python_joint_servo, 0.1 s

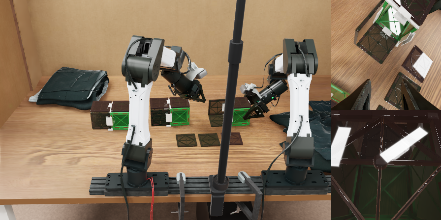R joints -4 129 85 -57 -48 -105, 380 -160 43, -5 75 -66, 100 8 1, 78. L joints -20 101 68 -32 35 18, 342 25 127, 13 -67 -73, -75 -55 37, 34. Camera -862 171 862, 84 -1 -54, -1 -100 0
right.servo_j([-0.077, 2.249, 1.488, -1.001, -0.846, -1.839])
right.gripper.move(0.078)
left.servo_j([-0.356, 1.765, 1.182, -0.551, 0.618, 0.317])
left.gripper.move(0.034)

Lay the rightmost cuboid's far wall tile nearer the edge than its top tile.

right.gripper.move(0.068)
left.servo_j([-0.417, 1.920, 1.455, -0.676, 0.565, 0.544])
left.gripper.move(0.035)
